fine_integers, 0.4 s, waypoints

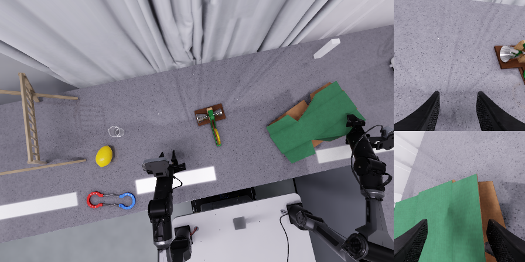R 389 -516 113, 69 -40 -60, -72 -28 -64, 71. L 418 249 137, 70 -13 -70, -7 -99 11, 41. Camera 430 129 867, 8 -1 -100, -20 -98 0
38909,-51616,11289,-19976,17651,-13061,7118,41771,24898,13681,27851,-294,11483,4119

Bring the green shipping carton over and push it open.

40458,-52331,11151,-19812,17491,-13371,7184,47899,12856,13208,26653,-6391,10466,4250
